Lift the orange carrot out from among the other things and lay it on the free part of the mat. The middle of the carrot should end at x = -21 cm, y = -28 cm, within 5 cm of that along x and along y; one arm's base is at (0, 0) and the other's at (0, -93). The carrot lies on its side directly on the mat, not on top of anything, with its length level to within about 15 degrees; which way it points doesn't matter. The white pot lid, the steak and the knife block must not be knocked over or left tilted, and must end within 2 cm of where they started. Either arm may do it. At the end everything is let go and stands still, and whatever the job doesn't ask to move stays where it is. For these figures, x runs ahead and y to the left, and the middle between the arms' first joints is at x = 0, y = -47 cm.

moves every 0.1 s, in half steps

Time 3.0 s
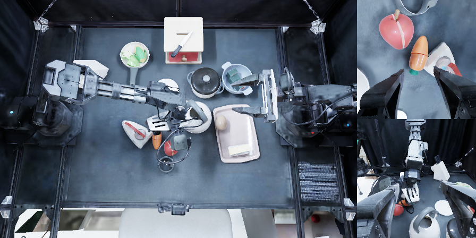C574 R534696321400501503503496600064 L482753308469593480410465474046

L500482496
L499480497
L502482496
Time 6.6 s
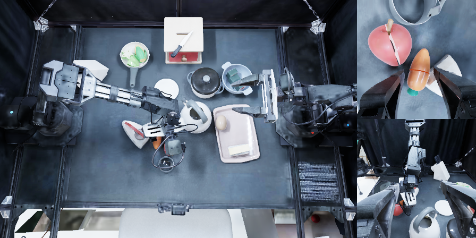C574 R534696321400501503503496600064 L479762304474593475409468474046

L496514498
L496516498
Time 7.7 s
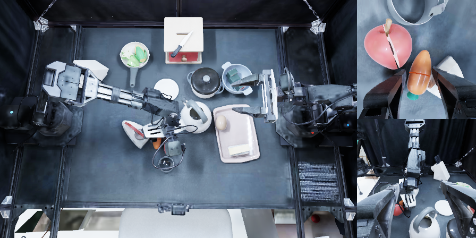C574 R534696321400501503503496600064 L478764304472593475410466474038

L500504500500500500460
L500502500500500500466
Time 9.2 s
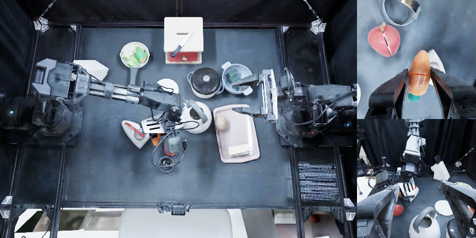C574 R534696321400501503503496600064 L478749304470592475410464475033

L512476504501498494490
L512478504501498494490
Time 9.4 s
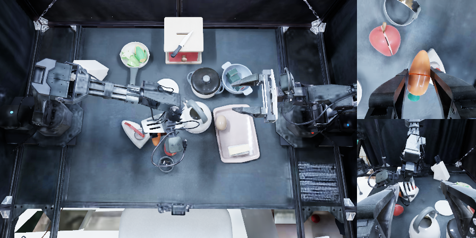C574 R534696321400501503503496600064 L479748304471592475410465475033

L509482505
L505490503
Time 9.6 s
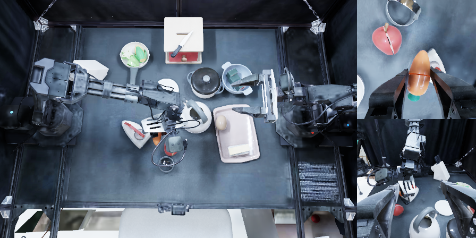C574 R534696321400501503503496600064 L479747304472593476409466475033

L502494501
hold
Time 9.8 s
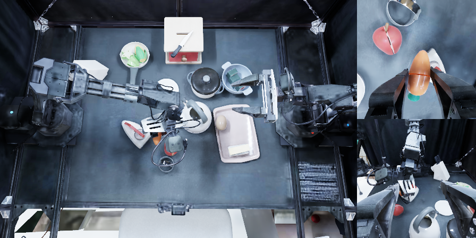C574 R534696321400501503503496600064 L479746304472593476409466475033

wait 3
L492490477499506497490
L482478452499512493490
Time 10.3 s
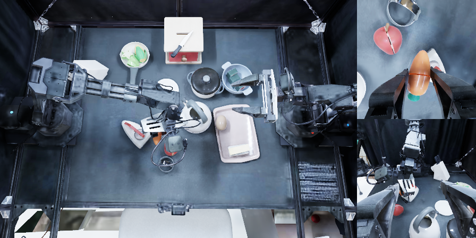C574 R534696321400501503503496600064 L479744303474593476409468476033

L455480419501520489490
L429488399501528489490
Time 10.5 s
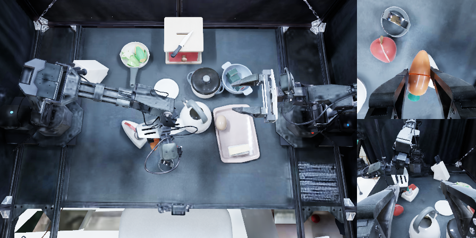C574 R534696321400501503503496600064 L476742296476595477406472481033

L410504391499532488490
L401518396499532488490
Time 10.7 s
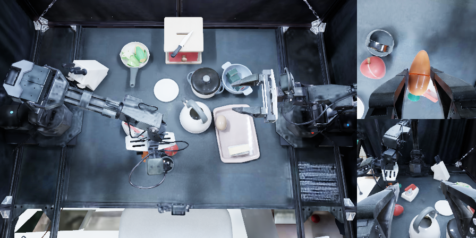C574 R534696321400501503503496600064 L469741286479596479403477490033

L406538409498528490490
L412550419498526490490
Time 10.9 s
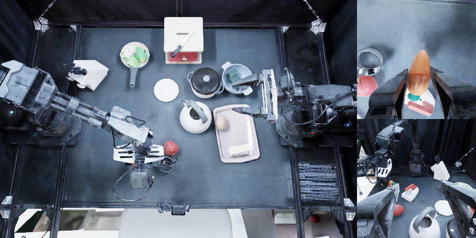C574 R534696321400501503503496600064 L461743278482596480402481499033

L425566437498524492490
L436574450498522492490
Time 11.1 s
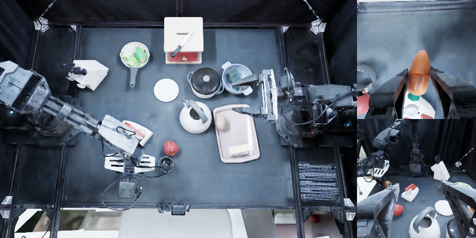C574 R534696321400501503503496600064 L456748272484597480401485506033

L455580469499516497490
L467580480500510500490
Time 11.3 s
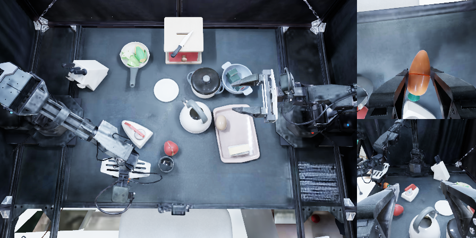C574 R534696321400501503503496600064 L453752269486597480401488510033

L475578491503504504490
L479574498503502506490
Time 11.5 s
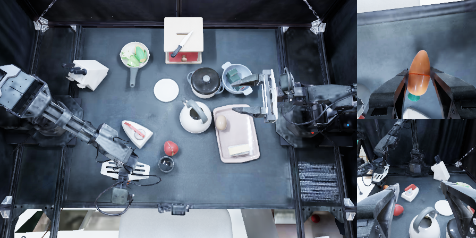C574 R534696321400501503503496600064 L453757268487597479401489511033

L480564503503502506490
L482554504503502506490
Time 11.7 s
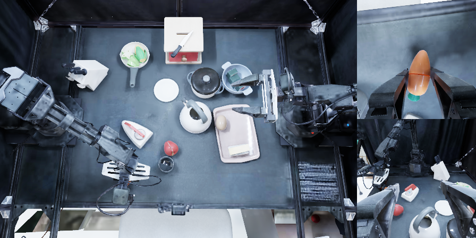C574 R534696321400501503503496600064 L452760268487597479401489511033

L482540504503504506490
L482530504502502508490
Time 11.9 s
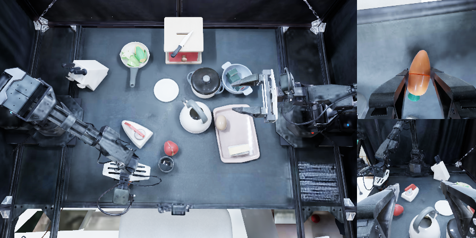C574 R534696321400501503503496600064 L453762268487597479401489511033

L480526503504502509490
L481524506505502507490
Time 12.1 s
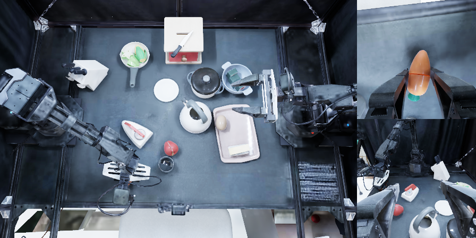C574 R534696321400501503503496600064 L452762268487597479401489511033

L483522507503502506490
L484522505503502506490
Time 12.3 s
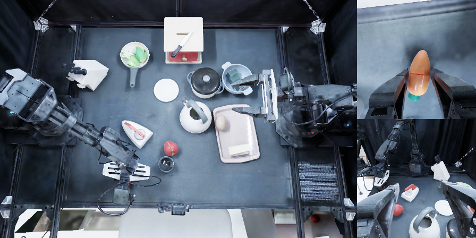C574 R534696321400501503503496600064 L452763268486597480401488511033

L485518503503502506490
L490512502
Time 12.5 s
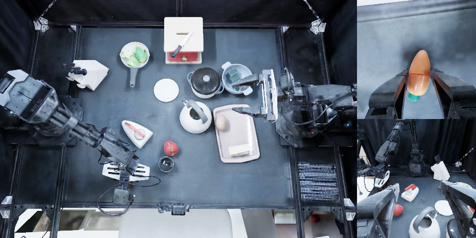C574 R534696321400501503503496600064 L451764269485597480401487511033

L493506501
L493506501
L495506502
L495506502502502501520
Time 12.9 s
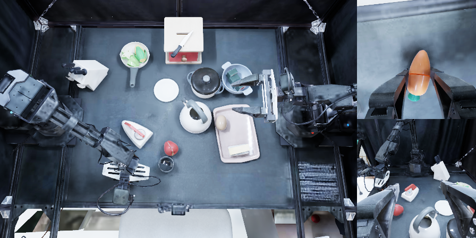C574 R534696321400501503503496600064 L451764269485597480401487511034

L496504500500502500520
L496504500500502500516
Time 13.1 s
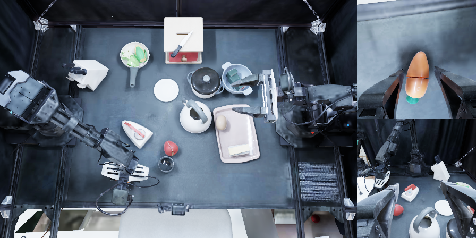C574 R534696321400501503503496600064 L450765269484597481402486512050

hold
L504496500
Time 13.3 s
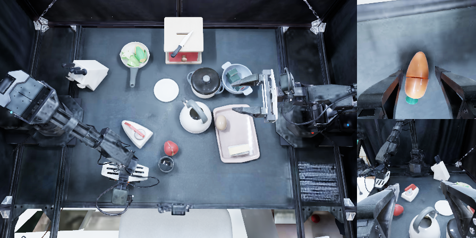C574 R534696321400501503503496600064 L450766269484597481402486512051

L503496499
L504496500
L505480503
L505464503
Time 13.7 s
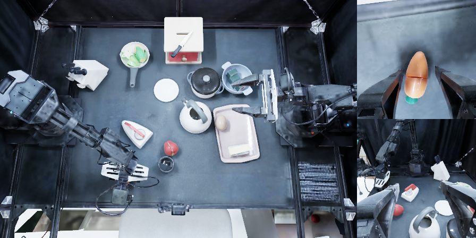C574 R534696321400501503503496600064 L450765269483597481402486512051

L509440505
L515420506
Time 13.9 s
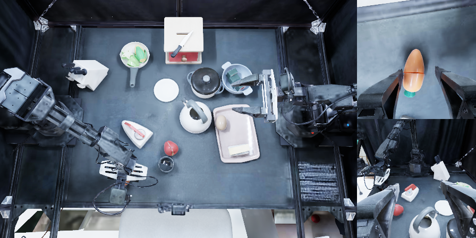C574 R534696321400501503503496600064 L449760269482597482402485514051

L517408507499498497513
L520406509499496497513
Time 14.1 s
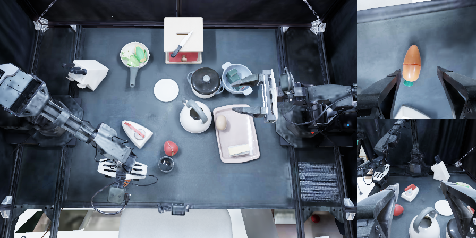C574 R534696321400501503503496600064 L449753270482597482402485514060

L517416507499496497507
L517424507
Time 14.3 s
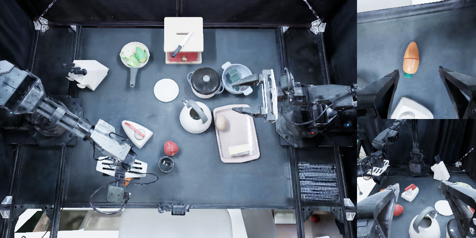C574 R534696321400501503503496600064 L450748271482597482402485513063

L514450503
L512470502
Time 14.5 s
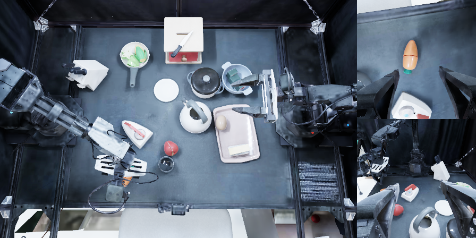C574 R534696321400501503503496600064 L450743271482597482402484513063

L513484500
L514486499
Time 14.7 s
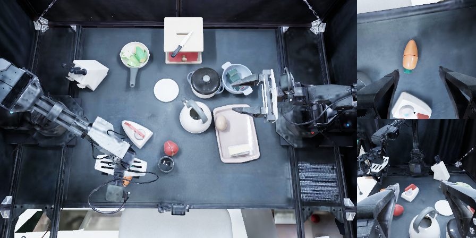C574 R534696321400501503503496600064 L450743271482597482402485513063

L514488499
L512490499
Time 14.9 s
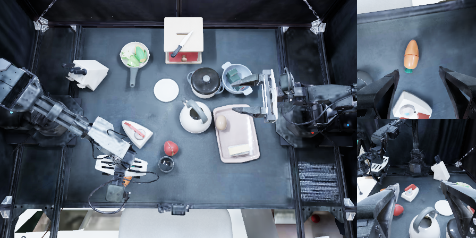C574 R534696321400501503503496600064 L451742271483597482402485513063

L509492500
L506494501
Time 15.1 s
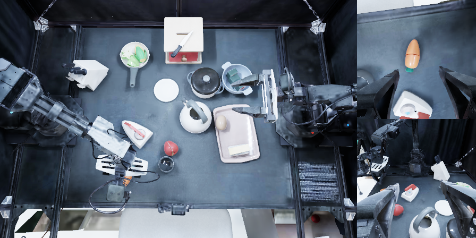C574 R534696321400501503503496600064 L452742271484597481402486512063

L503496499
hold
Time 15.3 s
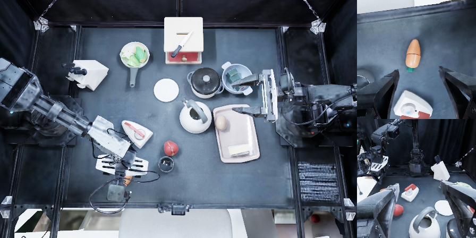C574 R534696321400501503503496600064 L452742271484597481402486512063

hold
hold
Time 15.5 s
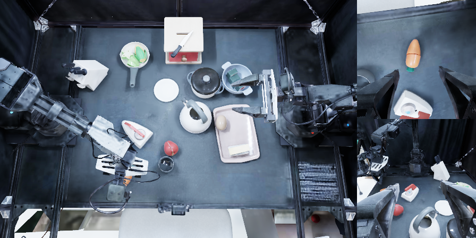C574 R534696321400501503503496600064 L452742271484597481402486512063

hold
hold
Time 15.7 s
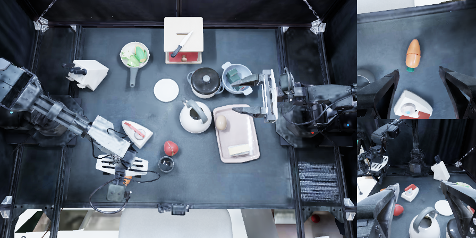C574 R534696321400501503503496600064 L452742271484597481402486512063

hold
hold
